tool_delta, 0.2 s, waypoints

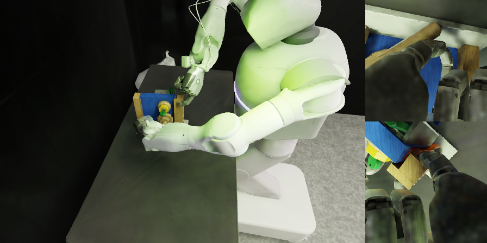R -12 612 750, -63 75 19, 21 -7 97, 41, tips -53 -65 201, -52 -117 200, -29 -73 101, -9 -76 96, 11 -84 87. L -158 788 713, -1 93 38, -75 -25 61, 0, tips -37 93 187, -39 98 187, -23 80 98, -2 81 92, 15 86 84. Camera 826, 0 72 70, 100 0 0

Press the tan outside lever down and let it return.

R500500500500500500459t500500500i500500500 L499498497501500500500t500500500i500500500m500500500
